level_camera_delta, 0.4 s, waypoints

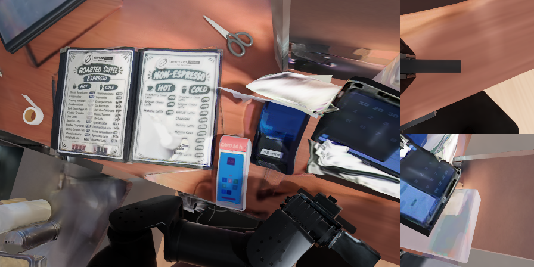R 277 587 -74, -24 28 93, 96 -4 27, 107. L 99 853 -112, 27 96 -4, -60 13 -79, 18. Camera 871, -23 97 9, 97 23 0

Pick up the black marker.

R496502500500499501460 L499487500500500500482
